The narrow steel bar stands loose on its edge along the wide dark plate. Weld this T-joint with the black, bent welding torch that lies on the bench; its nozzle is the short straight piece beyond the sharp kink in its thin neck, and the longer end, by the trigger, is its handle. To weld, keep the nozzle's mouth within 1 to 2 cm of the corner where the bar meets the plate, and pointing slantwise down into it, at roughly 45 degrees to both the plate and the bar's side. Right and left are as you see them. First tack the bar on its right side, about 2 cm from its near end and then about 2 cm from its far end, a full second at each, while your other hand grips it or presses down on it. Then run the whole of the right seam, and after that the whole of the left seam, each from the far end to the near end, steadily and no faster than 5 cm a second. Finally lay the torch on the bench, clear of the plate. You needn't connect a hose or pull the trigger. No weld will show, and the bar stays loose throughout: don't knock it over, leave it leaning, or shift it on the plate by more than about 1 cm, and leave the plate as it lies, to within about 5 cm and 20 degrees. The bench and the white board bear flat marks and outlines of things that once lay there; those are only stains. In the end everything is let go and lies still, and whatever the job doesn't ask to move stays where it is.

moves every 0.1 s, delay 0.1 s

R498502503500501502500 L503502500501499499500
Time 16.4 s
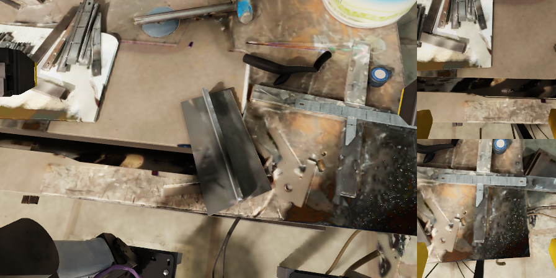C569 R574598296507588546599501484093 L411595316504588548599501489093

R496504506499503504500 L506503500501497498500
R490510514499507509500 L515506500504494495492
R484515522498511513500 L523504501508491493492
R480520528497515517500 L530503501511488491488
R478523531496518520500 L532500504514486489492
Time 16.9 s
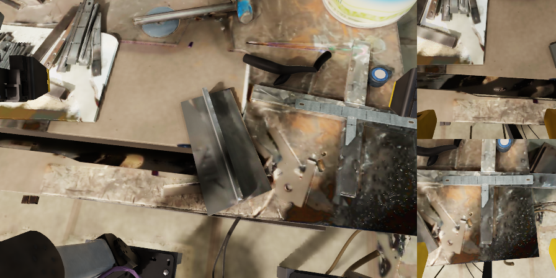C569 R572601300504590544597506479093 L416601315507588546600495494084

R477524532496520521494 L532501507515486487489
R476523532495521521494 L532501510516486485492
R475522532495522521495 L532501511516487483488
R475521532495523521500 L533500512517487482492
R475518533495524520500 L534499512517488481489
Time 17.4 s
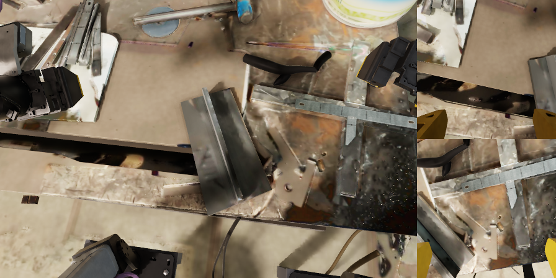C569 R564611311493593537587524456087 L428608313511582556598481510065

R476516533495524519500 L534498512517489480492
R476514534495524518500 L534497512516491479488
R476513534496525518500 L533497512515492478492
R476513534495525517495 L534497511514493477489
R475514534495525517495 L535497511513494477493
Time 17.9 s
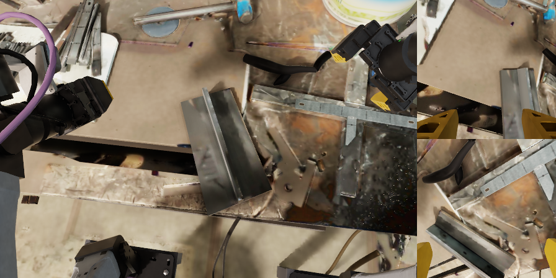C569 R556620323484593532565534432085 L441615314520573566589458519047

R476514534494525517495 L536496510512495476489
R475515533494525517500 L536495510511495475492
R476514533494525517500 L535495509510496474488
R475515532493525517500 L535494509509496473492
R475515532493525516500 L535494509507497473489
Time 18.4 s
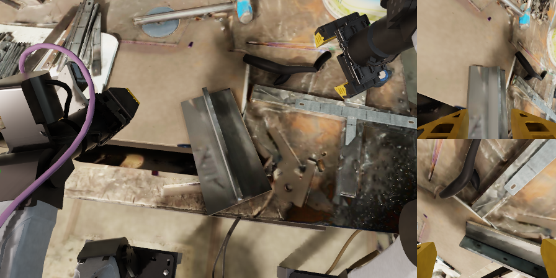C569 R548628335477592530536537414079 L454622314533563570573435523029

R475516532492525516500 L536493509506498472492
R475516532492525516495 L536493508504499472489
R475517532492525516495 L537493507502500472492
R475518531492525517495 L537492507500500473492
R474518531491525517500 L536493507499500473495
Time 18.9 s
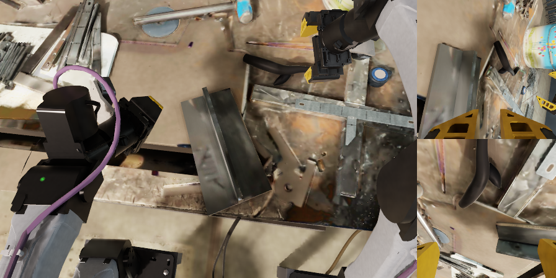C569 R540636347470591530504532405074 L467628315548554569549418529011

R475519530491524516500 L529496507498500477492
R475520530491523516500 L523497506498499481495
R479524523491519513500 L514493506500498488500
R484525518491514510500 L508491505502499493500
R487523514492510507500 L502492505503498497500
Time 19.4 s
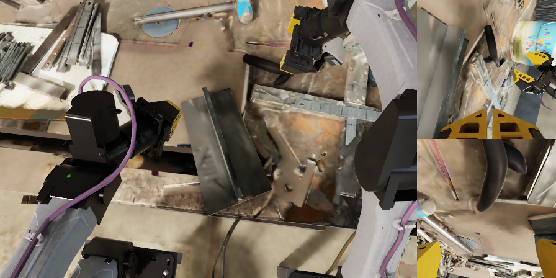C569 R533645358465589530475522406072 L476631315557548566531413538000

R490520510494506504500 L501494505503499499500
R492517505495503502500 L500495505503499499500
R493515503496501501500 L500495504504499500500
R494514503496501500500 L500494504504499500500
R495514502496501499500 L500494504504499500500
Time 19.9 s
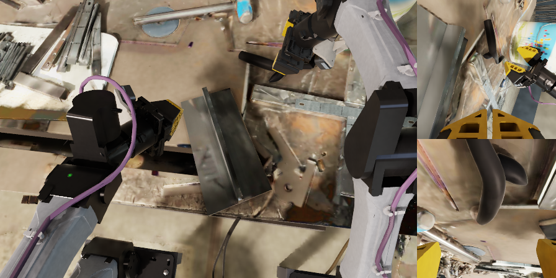C569 R531651361464589528468517407072 L476631315557549566529413539000

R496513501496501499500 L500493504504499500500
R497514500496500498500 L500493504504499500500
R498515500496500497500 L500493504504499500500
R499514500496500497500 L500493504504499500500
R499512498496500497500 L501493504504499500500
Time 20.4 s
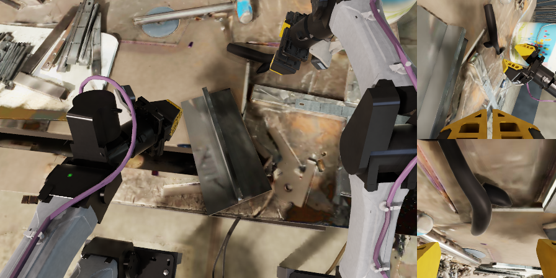C569 R530653363464589527469516406072 L476631315557549566529413539000

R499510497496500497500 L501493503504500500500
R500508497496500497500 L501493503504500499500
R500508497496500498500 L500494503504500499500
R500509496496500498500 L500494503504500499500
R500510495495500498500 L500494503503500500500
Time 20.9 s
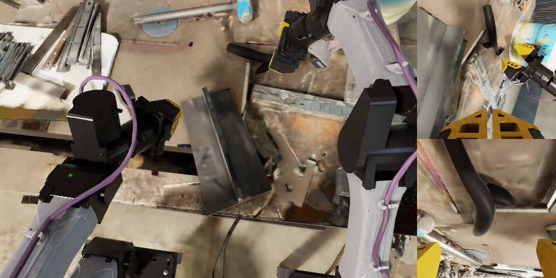C569 R530653364465589528469517407072 L476631316557548567529412538000

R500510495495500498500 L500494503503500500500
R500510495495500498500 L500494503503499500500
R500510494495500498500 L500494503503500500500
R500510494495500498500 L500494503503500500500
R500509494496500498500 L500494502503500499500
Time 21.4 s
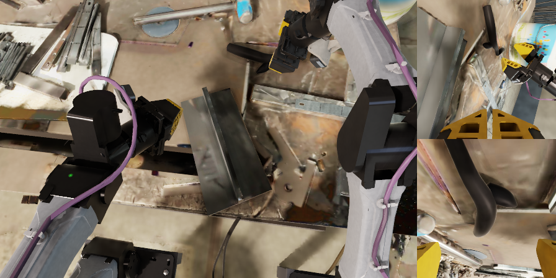C569 R530654364465589528469517406072 L476631316557548567529412538000

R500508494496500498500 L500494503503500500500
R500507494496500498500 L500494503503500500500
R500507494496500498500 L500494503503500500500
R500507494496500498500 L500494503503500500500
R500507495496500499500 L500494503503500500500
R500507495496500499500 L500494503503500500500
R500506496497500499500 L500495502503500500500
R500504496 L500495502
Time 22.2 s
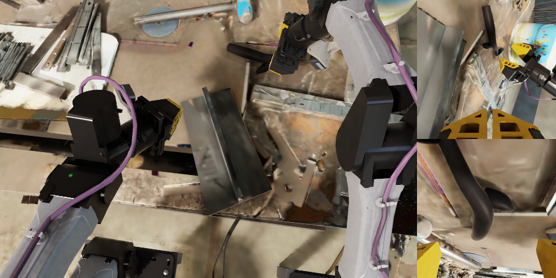C569 R530655364465590526469516406072 L476631316557548567529412538000

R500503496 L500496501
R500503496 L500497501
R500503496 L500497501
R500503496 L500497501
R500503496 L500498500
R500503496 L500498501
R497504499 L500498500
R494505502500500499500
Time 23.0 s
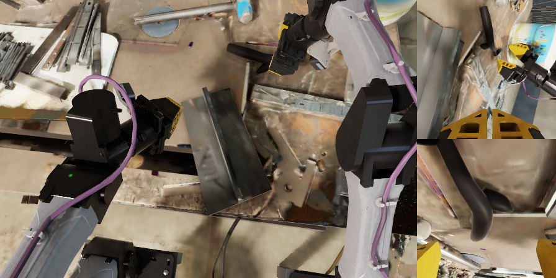C569 R530655363466590526469515406072 L476630316557547568529412537000

R487507510502499498494
R481509518505499497494
R478511524507500497494
R477513526507500497500
R484515526507501499500
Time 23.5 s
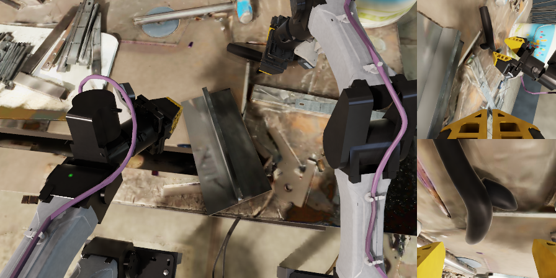C569 R523659366468591526473517405065 L476630316557547568529412537000

R490516524506501500500
R498513517504502500500
R500511516503502500500
R500509514503502501500
R500509512502501501500
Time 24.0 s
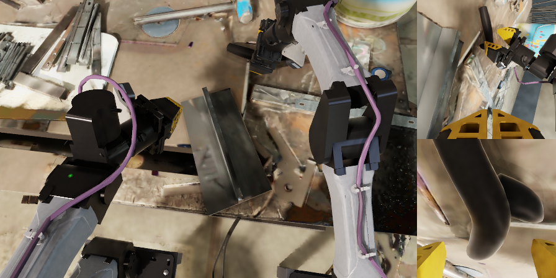C569 R520666371469591527474520405064 L476630316557546568529411536000

R501509508
R501508508
R501508506
R501508507501501502500
R501508507
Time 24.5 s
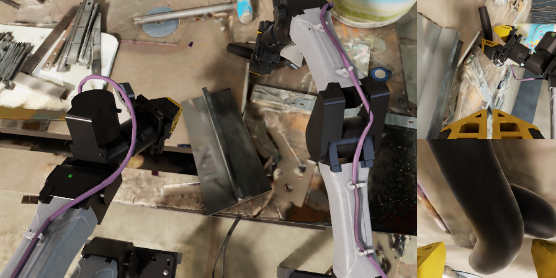C569 R519669372469591527474519405064 L476630316557546568529411536000

R501507508
R501507507
R501507507
R501507506
R502506506
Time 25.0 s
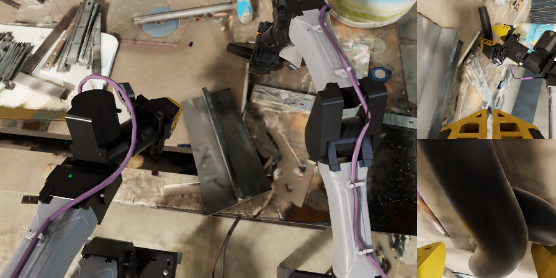C569 R519670373468591527474519405064 L476630316557546568529411536000

R502506506
R502506506
R502506506
R502506506
R502506505
R502506505
R502506505
R502506505
R502506505
R502506505
R502506505
R502506505
R501506504
R501505502
R501505501
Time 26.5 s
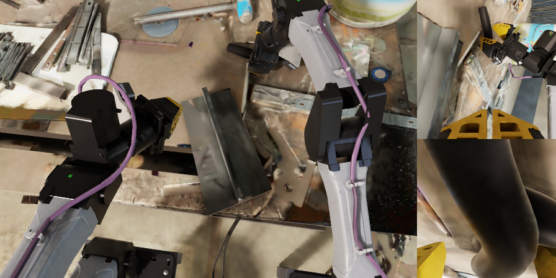C569 R519671374468590529474520406064 L476630316557546568529411536000

R501505501
R501505501
R501505501
R501504501
R501505501
R501504501
R501504501
R501506500499500500490
R501508500498500500490
R502507500499500500487
R503505499499500500492
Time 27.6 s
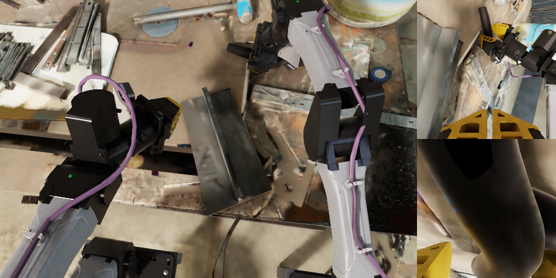C569 R518671374467590529473520406053 L476630316557546568529411536000

R504504498
R504504497
R503504497
R503504497
R503504497498500499460
R504504497498500499460
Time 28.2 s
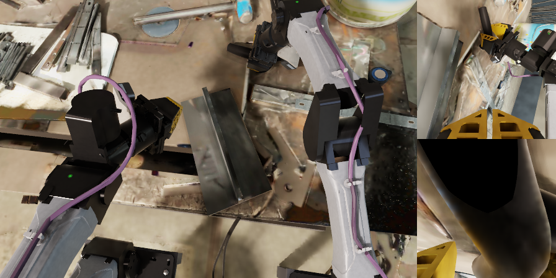C569 R518672375467590529473521406042 L476630316557546568529411536000

R503504497498500499465
R503504498498500500465
R503503498498500500465
R503504497
R503503497
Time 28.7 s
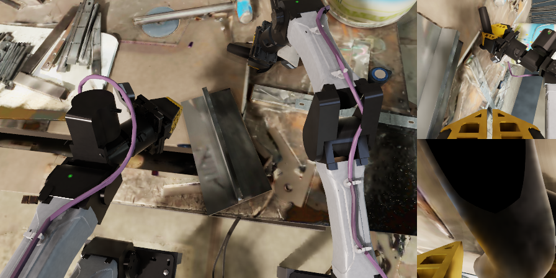C569 R518672375467590529473521406037 L476630316557546568529411536000

R503504497
R503504497
R503503497
R503503497
R503503497
R503504497
R503504497
R503504497
R503504497
R503504497
R503503497
R503503497
R503504497
R503503497
R503503497
R503503497
R503504497
R503504497
R503503497
R503503497
R503504497
R503504497
R503503497
R503504497
R503503497
R503503497
R503504497
R503499497499500500490
R503495498500500500490
R503482500503500500490
R502470502505500500490
R502454503508500501490
R502438506511500501490
R503422503514498501490
R502423505514498501490
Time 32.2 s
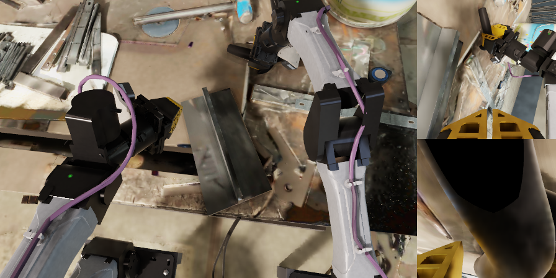C569 R518671374467590528473520406036 L476630316557546568529411536000

R502424508515498501490
R501428513517498502490
R502418510519497501490
R502420510518497501490
R501421513519497502490
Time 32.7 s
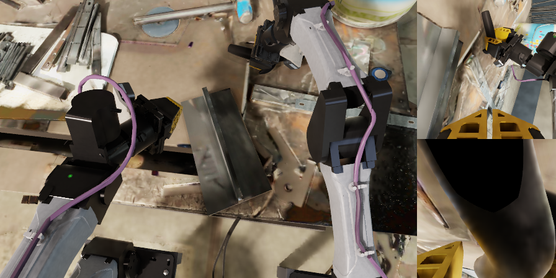C569 R519667371467590527474519405036 L476630316557546568529411536000

R501428515519497502490
R504417503519494500490
R504420503518494500490
R503421506519495500490
R501427512519496501490
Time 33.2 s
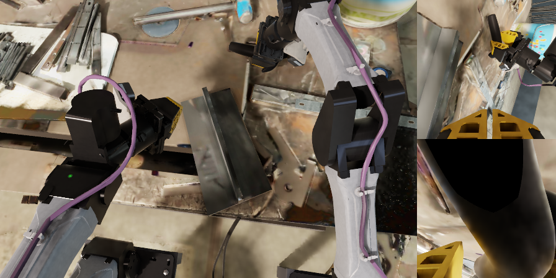C569 R519660369467590528477522405036 L476630316557546568529411536000

R503419500519493500490
R503425499518493500490
R503427501518494501490
R506420493520490499490
R505428495518491499490
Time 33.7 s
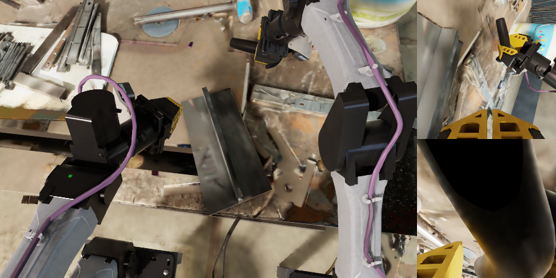C569 R520654366467590530482525405036 L476630316557546568529411536000

R507423483519487498490
R504427493520489499490
R506433482518485498490
R507438478519481497490
R506446479517482498490
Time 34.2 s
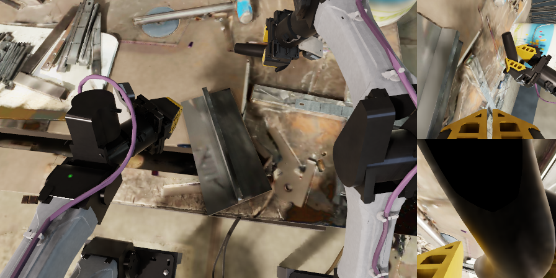C569 R523647357468590528495528404036 L476630316557546568529411536000

R506450477517480498490
R505453475518478498490
R503455477517480499490
R503455476519478500490
R504456475520476500490
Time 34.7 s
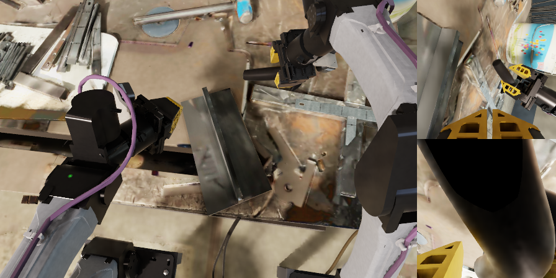C569 R527646343469593521517527405036 L476630316557546568529411536000

R503458478519479501490
R503460477519478501490
R503463475520476501490
R502465477519478501490
R502466475519478501490
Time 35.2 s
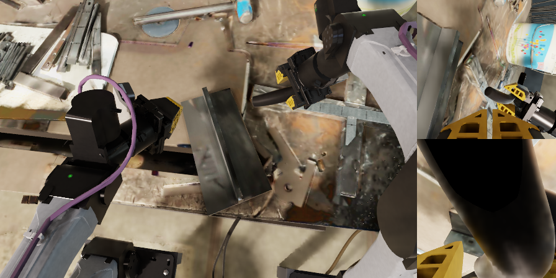C569 R531646329468593516539529412036 L476630316557546568529411536000

R503468475519478502490
R502471474518479502490
R503475473517481502490
R503478472517482503490
R503481470516482503490
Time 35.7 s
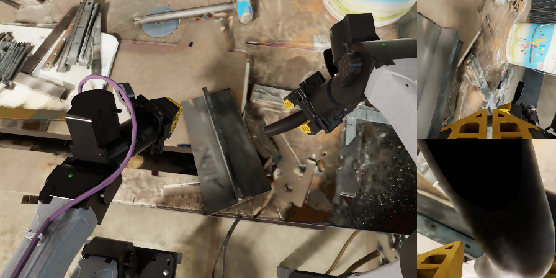C569 R535647315467593513557531424036 L476630316557546568529411536000

R503483470516483503490
R503485471517484503490
R502488470516484504490
R500485482515487504490
R499487485515489504490
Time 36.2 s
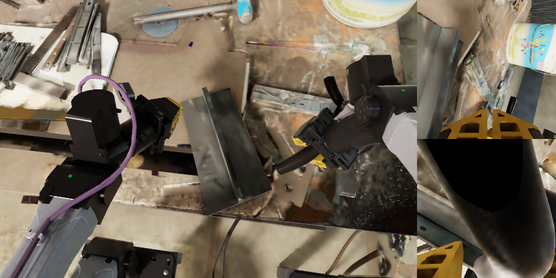C569 R539651297466594510568531433036 L476630316557546568529411536000

R498490485514490504490
R499493481513490504490
R499492485512491504490
R497492493511493505490
R496492497510494505490
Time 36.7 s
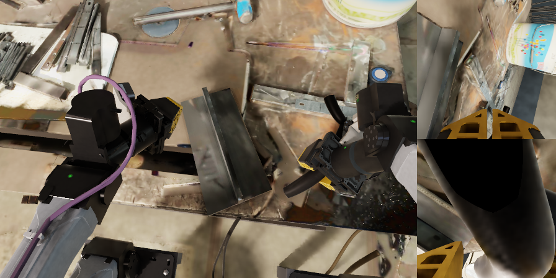C569 R541654288466594508573532439036 L476630316557546568529411536000

R495493500509495505490
R494492501510495505490
R494491503510496505490
R494490504509496505490
R494491506508497505490
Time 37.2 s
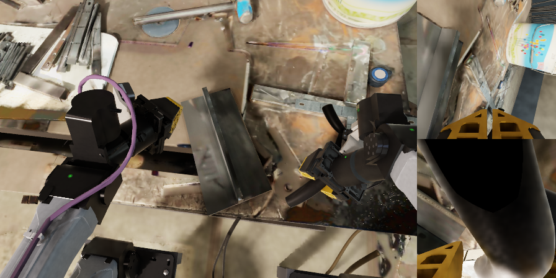C569 R542657284466594505574531441036 L476630316557546568529411536000

R494493507507497505490
R493494506506498505490
R493494506506498505490
R493492506507498505490
R493491506507498505490
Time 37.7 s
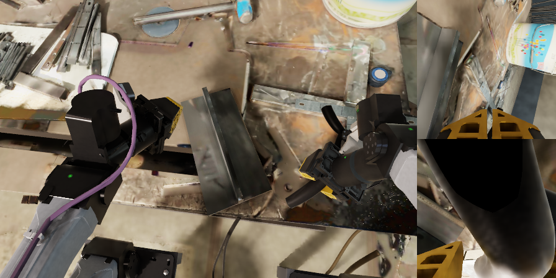C569 R542658284466594505575530441036 L476630316557546568529411536000

R493491506507498505490
R493491506507498505490
R493491506507498505490
R493491506507498505490
R493491506507498505490
R494492505506498504490
R496492504505499503490
R497493503504499502490
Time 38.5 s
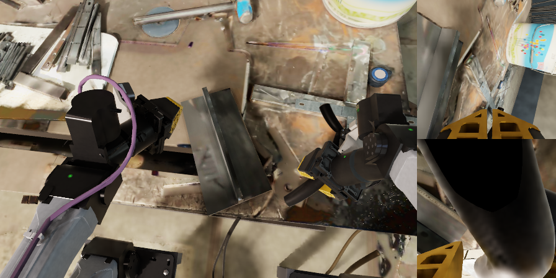C569 R541657285463593506575533442036 L476630316557546568529411536000

R498494503504499501490
R499494502504500501490
R499494502504500501490
R499498502501500501490
R499503502499500501490
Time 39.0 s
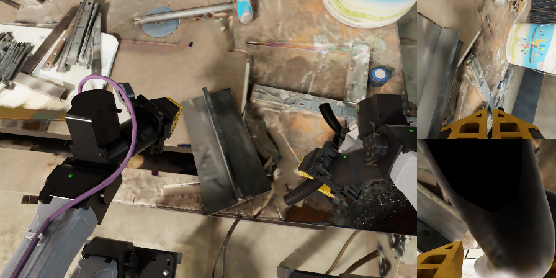C569 R541657285463592507575534443036 L476630316557546568529411536000

R499513502493500502490
R499522501488500502490
R499526502486500503490
R500522505488500502490
R500515509491500502490
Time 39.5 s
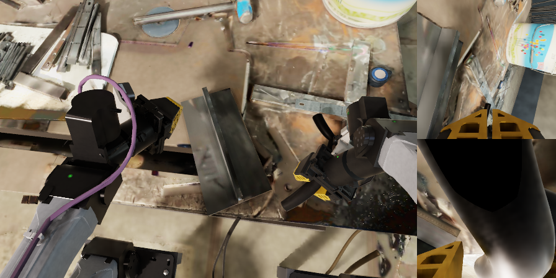C569 R540666283461592493574527438036 L476630316557546568529411536000

R500511510493500502490
R499508508494500502490
R499507505494500502490
R499504503495500502490
R500503501496500501490
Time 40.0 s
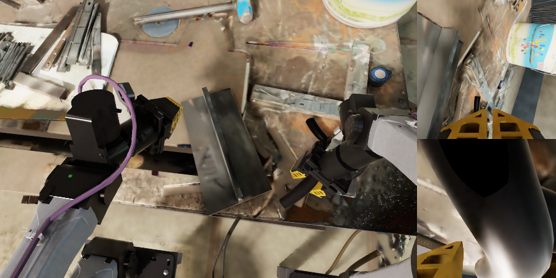C569 R540671286459590486573524436036 L476630316557546568529411536000

R501502497496500500490
R502502496496500499490
R502502496496500499490
R502502496495500499490
R502502496495500499490
R502502496496500499514
R502502496496500499505
R502502495495500499500
